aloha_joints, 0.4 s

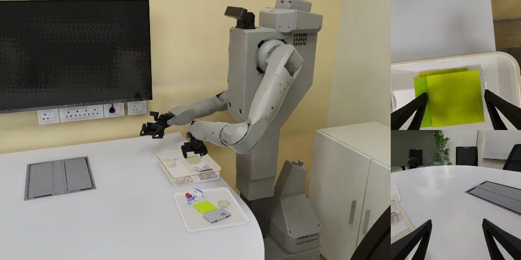R joints 12 -34 7 99 -29 3 34, 536 -222 146, 71 70 -9, 70 -71 -1, 74. L joints 49 30 -97 -107 31 52 16, 317 -115 27, -4 -40 -91, -100 8 0, 84. Camera 973 1693 888, -33 -88 -34, -94 35 0
[0.848, 0.529, -1.687, -1.873, 0.544, 0.908, 0.274, 0.93, 0.205, -0.588, 0.119, 1.735, -0.499, 0.053, 0.590, 0.82]

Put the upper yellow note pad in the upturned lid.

[0.847, 0.525, -1.691, -1.870, 0.539, 0.916, 0.268, 0.77, 0.200, -0.589, 0.119, 1.735, -0.500, 0.053, 0.594, 0.82]
